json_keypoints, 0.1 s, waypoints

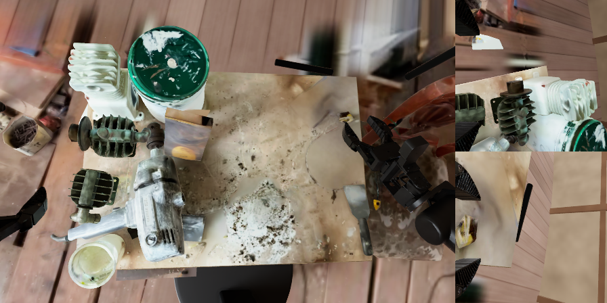R 515 -291 63, 86 24 -45, 28 -96 0, 75. L 330 535 255, 65 -14 -75, -21 -98 0, 105. Camera 288 199 859, 17 -12 -98, -1 -99 12
{"right": {"points": [412.3, -320.6, 117.0, 502.0, -245.6, 62.4, 528.2, -337.0, 62.7]}, "left": {"points": [251.4, 551.9, 344.1, 316.4, 473.7, 254.9, 342.8, 596.1, 254.6]}}

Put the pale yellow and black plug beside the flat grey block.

{"right": {"points": [427.3, -320.9, 92.0, 517.0, -245.8, 37.4, 543.2, -337.3, 37.6]}, "left": {"points": [252.0, 551.9, 343.9, 317.2, 473.7, 254.7, 343.5, 596.1, 254.4]}}
